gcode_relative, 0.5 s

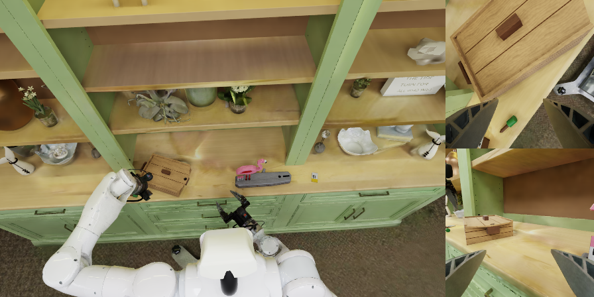R 401 -12 60, 82 57 0, 57 -82 0, 87. L 468 363 110, 38 -6 -92, -80 -53 -29, 57. Camera -85 4 1265, 54 -2 -84, -7 -100 -2

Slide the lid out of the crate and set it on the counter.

T2 G91 G1 X19.5 Y-25.0 Z-0.8 A-15.4 B-6.4 C11.1 S58.5
